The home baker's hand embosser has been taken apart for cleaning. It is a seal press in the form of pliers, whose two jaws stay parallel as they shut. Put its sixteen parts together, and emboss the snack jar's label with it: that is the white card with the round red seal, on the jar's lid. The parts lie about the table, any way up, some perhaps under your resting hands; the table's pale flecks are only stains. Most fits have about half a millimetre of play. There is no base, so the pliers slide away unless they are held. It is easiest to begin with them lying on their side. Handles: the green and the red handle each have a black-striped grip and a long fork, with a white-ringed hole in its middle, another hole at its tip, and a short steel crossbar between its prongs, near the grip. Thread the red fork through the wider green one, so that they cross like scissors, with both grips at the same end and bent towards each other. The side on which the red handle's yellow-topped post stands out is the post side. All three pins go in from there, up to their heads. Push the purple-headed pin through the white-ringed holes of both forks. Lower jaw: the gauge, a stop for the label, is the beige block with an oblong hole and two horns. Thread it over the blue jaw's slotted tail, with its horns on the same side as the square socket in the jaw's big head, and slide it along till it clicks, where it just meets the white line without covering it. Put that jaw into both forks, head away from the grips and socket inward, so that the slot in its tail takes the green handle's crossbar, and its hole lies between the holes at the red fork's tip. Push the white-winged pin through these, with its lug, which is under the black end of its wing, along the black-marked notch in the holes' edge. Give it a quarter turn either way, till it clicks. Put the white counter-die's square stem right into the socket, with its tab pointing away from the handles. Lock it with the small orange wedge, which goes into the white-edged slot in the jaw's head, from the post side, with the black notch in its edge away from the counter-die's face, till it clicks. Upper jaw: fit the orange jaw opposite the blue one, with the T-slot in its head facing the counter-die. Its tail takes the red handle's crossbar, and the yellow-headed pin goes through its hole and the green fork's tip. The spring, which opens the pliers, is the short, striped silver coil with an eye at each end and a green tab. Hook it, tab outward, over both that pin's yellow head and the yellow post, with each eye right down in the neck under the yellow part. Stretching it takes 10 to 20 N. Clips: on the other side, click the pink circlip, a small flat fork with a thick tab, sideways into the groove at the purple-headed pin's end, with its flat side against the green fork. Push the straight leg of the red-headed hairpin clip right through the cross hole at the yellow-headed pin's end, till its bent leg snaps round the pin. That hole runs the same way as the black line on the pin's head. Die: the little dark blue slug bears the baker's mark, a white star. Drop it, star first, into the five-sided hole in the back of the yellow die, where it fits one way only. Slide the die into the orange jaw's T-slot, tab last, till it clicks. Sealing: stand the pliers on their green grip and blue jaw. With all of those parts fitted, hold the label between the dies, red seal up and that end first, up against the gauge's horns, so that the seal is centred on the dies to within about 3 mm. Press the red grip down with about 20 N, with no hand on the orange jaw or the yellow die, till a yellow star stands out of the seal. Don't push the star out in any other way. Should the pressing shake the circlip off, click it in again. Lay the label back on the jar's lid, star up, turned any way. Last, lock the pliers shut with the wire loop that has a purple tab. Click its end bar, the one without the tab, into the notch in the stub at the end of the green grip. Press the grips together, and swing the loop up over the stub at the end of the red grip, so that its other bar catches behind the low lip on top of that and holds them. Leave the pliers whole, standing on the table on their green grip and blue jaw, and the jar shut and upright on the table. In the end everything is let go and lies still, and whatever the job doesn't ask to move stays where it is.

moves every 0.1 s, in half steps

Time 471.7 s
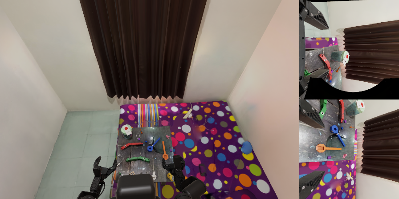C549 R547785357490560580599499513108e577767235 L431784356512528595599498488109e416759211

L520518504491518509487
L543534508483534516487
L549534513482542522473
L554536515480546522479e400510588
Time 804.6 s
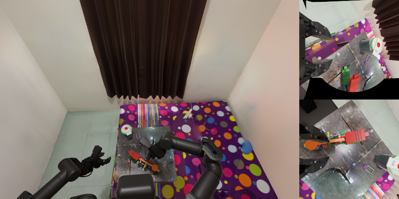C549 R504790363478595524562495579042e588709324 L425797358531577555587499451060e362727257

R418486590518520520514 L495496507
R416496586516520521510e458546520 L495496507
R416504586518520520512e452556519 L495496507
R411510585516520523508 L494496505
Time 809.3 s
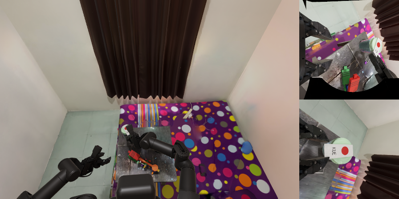C549 R462805410464572559585499553043e554733331 L425797358531577555587499451060e362727257

L495496507
L494498505
L494498505
L495496507
L495496507
L493496507
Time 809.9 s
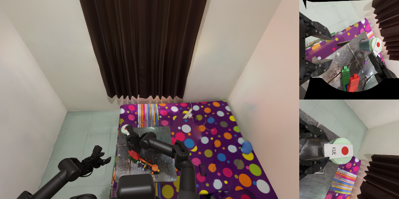C549 R462805410464572559585499553043e554733331 L425797358532577555587499451060e362727257

L492496505
L492496505
L495496507
L495496507
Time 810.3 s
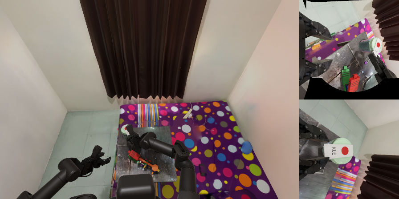C549 R462805410464572559585499553043e554733331 L425797358531577555587499451060e362727257

L495496507
R504474496 L515498509499520508500
R507446491500498500490 L535498513497538514500
R539442468502492502490 L540494520500544520500
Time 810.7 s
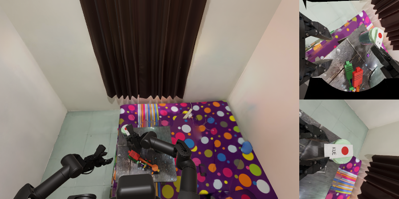C549 R464800406463573558584499554043e559731330 L430799358536581547577503436060e362725266

R571454445504488504490 L547492526500546520500
R596476427502486502490 L559486529500550518505
R595480417502484502490 L561486528498552518505
R594484413502484502490e622498428 L561488526498554520505
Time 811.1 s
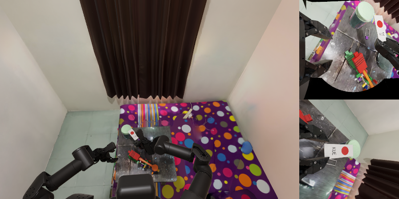C549 R482794391456571555578499563043e583728322 L442799361539587529546509412064e368733282

R598488413502486502490e615496417 L559492525498554520500
R596490411500486504490 L556494523498552520500
R596490413502486502490 L554496523498552522500
R598494415502486502490 L554496523498554522500
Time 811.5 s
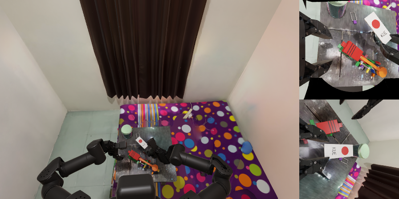C549 R499792376450569552571499570043e603724306 L454799363535593513511510401065e374731299

R598502411500486502490 L554496523498554522500
R602508410500486500490 L549498526498550520500
R600512408500486500490 L547498526498546520500
R600524410500488502490 L536496523498538516500
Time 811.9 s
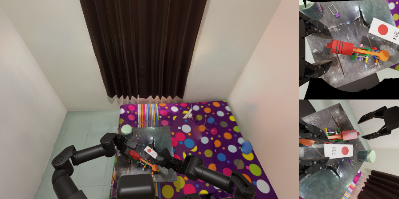C549 R518792358442567546562499578043e618713282 L466799365524597498471505404065e386726315

R600536410500488502490 L532494521499532514500
R596554411498488500490 L516496521501520510500
R595562415498488498490 L511496515501512506500
R585584426498490498490 L501496512
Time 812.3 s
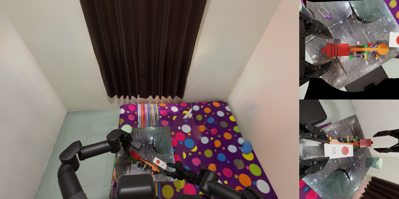C549 R539801339436565541552498585043e621703264 L471799367516598492454501411065e394724321

R576602435498492498490 L499496510
R566610436496492500490 L495496509
R562608436496492500490 L495496509
R531584461498494498490 L497496508
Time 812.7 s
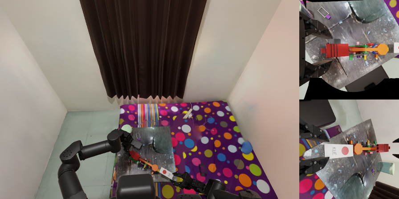C549 R551821328434565537548498588043e621708266 L471799367516598492454500411065e394723322

R499558486 L497496508
R484530501 L497496508
R492522499500496500490 L495496509
R498512498 L495496509
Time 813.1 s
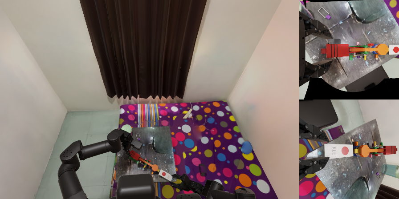C549 R550827328433565536546498589043e620713269 L471799367516598492454501411065e394723322

R498504500 L497496506
L497496506
L497496506
L496498504
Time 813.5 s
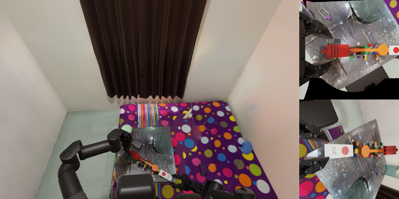C549 R550827328433565536546498589043e620713270 L471799368516599493454501411065e394723322

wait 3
L494504497502496500500
L489508491504494498500
L499532488
L507552493
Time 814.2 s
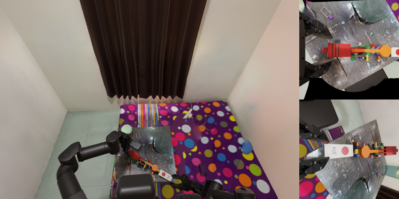C549 R549827328433565536546498589043e620714270 L470802368517598496457504410065e393725320

L509552493
L507542491
L507528493
L506520495
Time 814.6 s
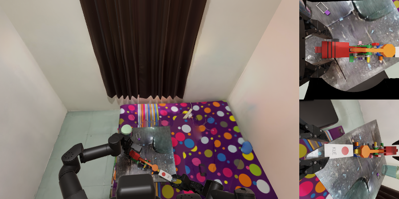C549 R549827328433565536546498589043e620714270 L471810367517598495457503410065e394728320

L504510498498500500460
L502504498498500500460
L504502496500500500460
L504502496500500500460
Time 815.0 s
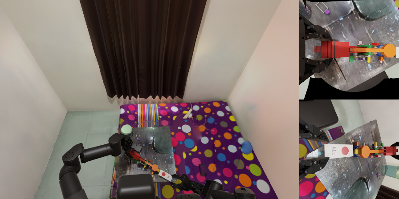C549 R549827328433565536546498589043e620714270 L471810367516599495457503410048e395729320

L504502496500502500460
L504502498500502500460
L502502498
L504502496
L504502496
L502502496
L502502496
L502502496
L502502496
L504502496
L504502498
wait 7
R500504502498504502490
R498508504496506504490
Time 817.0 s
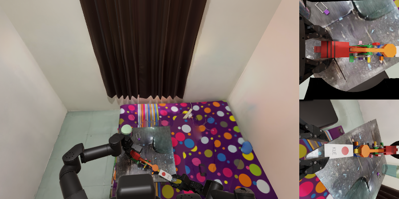C549 R549828328433565536547500588043e620714270 L472810367516599495456503410048e395729320

R481504512
R463500517
R450492525
R452490527
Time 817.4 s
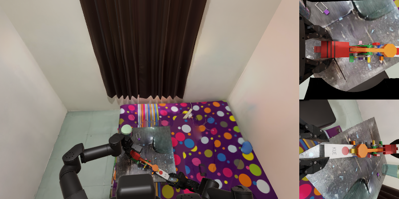C549 R543829331433565536548501588043e619717273 L472810367516599495456503410048e395729320

R470492519
R475492516
R475494516
R472490519
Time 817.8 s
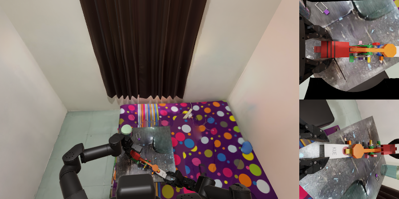C549 R538828333433565536548501588043e619718274 L472810367516599495456503410048e395729320

R475490516
R487494511
R487494509
R487496509
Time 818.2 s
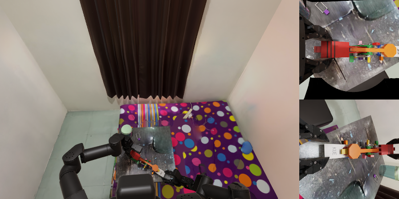C549 R535828335433565536548501588043e618719276 L472810367516599495456503410048e395729320

R485496511
R485496511
R487496511
R491496507
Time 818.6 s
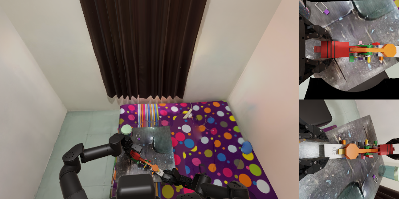C549 R533828336433565536548501588043e618720277 L472810367516599495456503410048e395729320

R496496504
R498496504
R498496504
R498496504
R498496504
R498496504
hold
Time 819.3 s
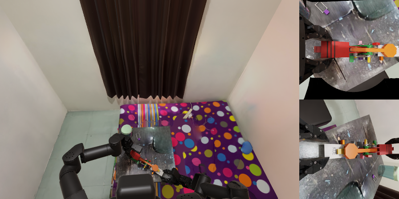C549 R533828336433565536548501588043e618720277 L472810367516599495456503410048e395729320

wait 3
R498502500496500496490
R496502502493500491490
R496496502495498490490 L494514503495500490490
R498496500495500492490 L488530505490500481490
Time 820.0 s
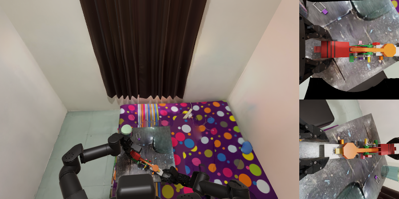C549 R532828337436569534548501588043e618719278 L472811367519598494456503410048e395729320

L486522503491498487490
R498496500498500496490 L486520505493496489490
R500496500497500494490 L489522507493498487490
R498496502 L486522505493498487490
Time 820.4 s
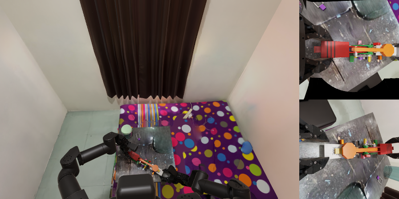C549 R532827337439573532548502587043e618718278 L470817367531594487456502410048e392733316

L490512505495498494490
R498498500498498498490 L490512505498498496490
L492512505497500494490
R498496502500500498490 L490514505495498492490
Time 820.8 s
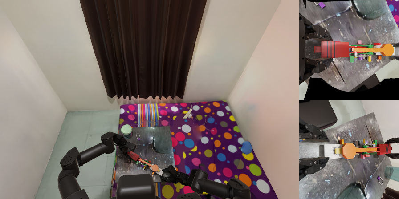C549 R532827337440574531548502588043e618718278 L469819368536592484456502410048e392735315

L490514505495498492490
R498496500500500498490 L490514505495498492490
L492512505497498494490
L492508505
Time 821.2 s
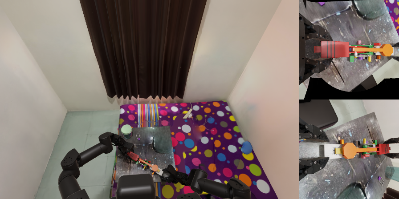C549 R532827337441575531548502588043e618718278 L469821368541589482456502410048e392736315

L494502505
L494502505
L494502505
L494502505
L494502505
L494502505
L494500505
L494500505
L496500502
L496500502
L496500502
L496500502
L496500502
L496500502
L496500502
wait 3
R502502498
R506502497
R506502497 L498506502498500498490
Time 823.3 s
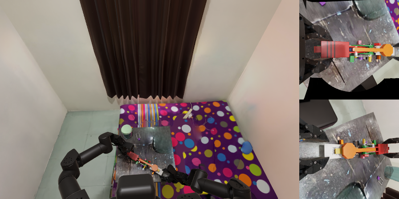C549 R532826337441574531548501588043e618718278 L468822368541589482457502410048e392737315

R506502497 L498510502495500494490
R506504497 L500510500495500494490
R504504496 L500506500
R504504496
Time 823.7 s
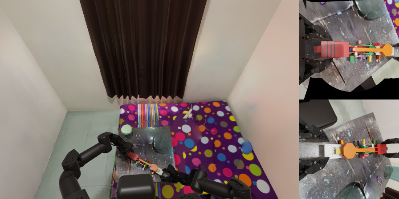C549 R532826337441574531548501588043e618718278 L468823368543588480457501410048e393738315

R506504497
R506506497
R506506495
R506506495
R506506497
R506506497
R504504496
R506506495
R506506497
R506506497
R506506495
R506506495 L500508500497500494490
R506506497 L500516500495500490490
R506506495 L498512500497500494490
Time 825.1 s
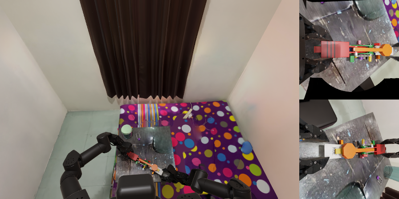C549 R532825337440574532548501588043e618717278 L468825369546586479457501410048e394739315

R506506495 L498512500497500494490
R506506495 L498514500495500492490
R506506495 L498516498495498492490
R506506495 L498516498
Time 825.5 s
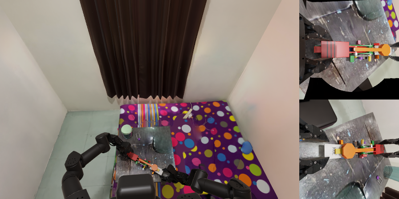C549 R532825337440574532548501588043e618717278 L468827369551583477456501410048e396741315

R504506496 L498518500
R504506496 L498516500
R504506498 L498514498
R504504498 L498512498
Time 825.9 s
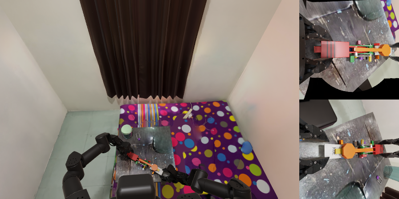C549 R532825338440574532548501588043e618717278 L468827369552582476457502410048e397742315

R504504496 L498510498
R504506496 L498510496
R504506496 L498510496
R504506498 L498510496
R504506498 L498510496
R504506496 L498510496
R504506496 L498510496
R504506498 L498510496
R504506498 L498510496
R504506496 L498510496
R504506496 L498510496
R504506498 L498516496
R504506498 L498522496
R504506496 L498526496
R504506496 L498526496
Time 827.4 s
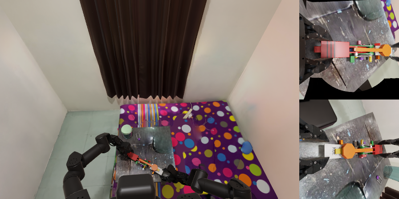C549 R532825338440574532548501588043e618717278 L468828369552582476456502410048e398742315

R504506496 L496522496
R504506496 L495520494
R502506496 L495516494
R502506496 L495516494
R504506496 L495516494
R504506496 L495516494
R502506496 L495516494
R504506496 L495516494
R504506496 L495516494
R504506496 L495516494
R504506496 L495516494
R504506496 L495514494
R504508496 L495514494
R504508496 L495520494
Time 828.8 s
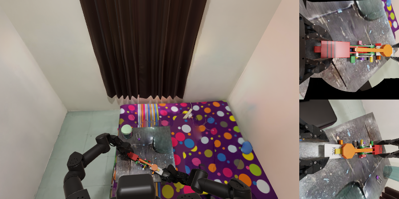C549 R532825338440574532548501588043e618717277 L468829369552582477457502410048e399743315

R504506496 L495526494
R504506496 L495528494
R504508496 L495526494
R504508496 L495520494
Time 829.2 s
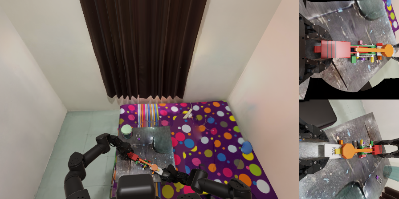C549 R532825338440574532548501588043e618717277 L468831370552582477457502410048e399743315

R504508496 L495518494
R504508496 L495518494
R504508496 L495518494
R504508496 L495516494
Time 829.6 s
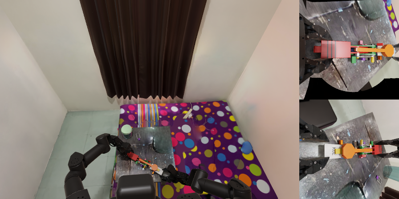C549 R532825338440574532548501588043e618717277 L468831370552582477457502410048e400743315

R504508496 L495516494
R504508496 L495516494
R504508496 L495516494
R504508496 L495516494
R504508496 L495516494
R504508496 L495516494
R504508496 L495516494
R504508496 L495522494
R504508496 L495528494
R504508496 L495526494
R504508496 L500500500500500500490
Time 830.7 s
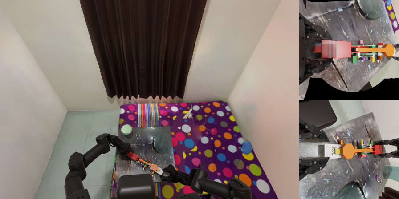C549 R532825338440574532548501588043e618717277 L468831370552582477456502410048e400743315

R504508496 L500500500
R504508496
R504508496
R504508496
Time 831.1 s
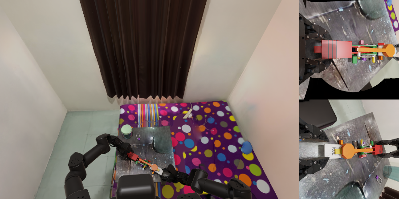C549 R532825338440574532548501588043e618717278 L468832370552582477457502410048e400744315

R504508496
R504508496 L502500498500502500514
R504506496 L502500498500502500508
R504506496 L500500500500500500506
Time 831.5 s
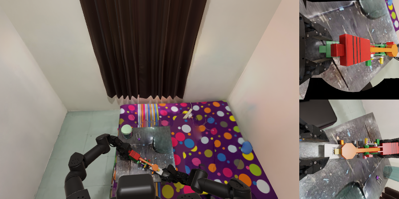C549 R532825338440574532548501588043e618717278 L468832369552582477457502410055e400744315

R504506496 L504496500
R502504498 L504496500
R502504498 L504496500
R502504498 L504496502
R504504498 L504486502
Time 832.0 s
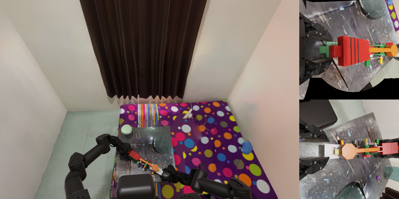C549 R532825337441574532548501588043e618717278 L468832369552582477457501410055e399743315

R504504498 L504476500
R502504498 L506462499505502508500
R502502498 L510452501510502517500
R504502498 L518442496514502521500
